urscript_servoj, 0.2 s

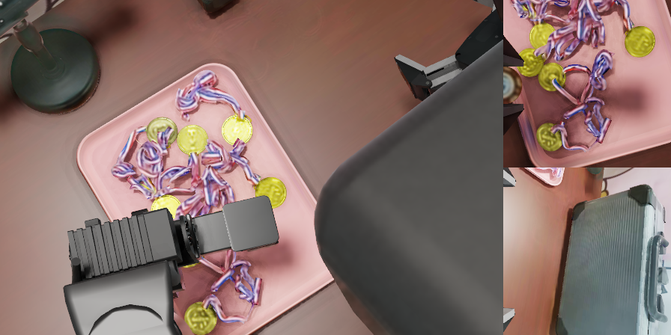R joints 57 -10 -3 -141 -7 28 4, 260 -224 148, 80 15 -58, 17 -99 -1, 107. L joints 2 39 -50 -123 -68 34 -87, 234 150 63, -1 -1 -100, -92 39 0, 38. Camera 132 101 946, 14 -11 -98, -60 -80 0
servoj([0.9866, -0.1763, -0.0527, -2.4591, -0.1172, 0.4847, 0.0754]) # right
rq_move(0) # right
servoj([0.0392, 0.6854, -0.8699, -2.1384, -1.1870, 0.5895, -1.5238]) # left
rq_move(164) # left

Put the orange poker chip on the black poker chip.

servoj([0.0173, 0.7742, -0.8316, -2.1380, -1.0766, 0.5641, -1.4689]) # left
rq_move(190) # left
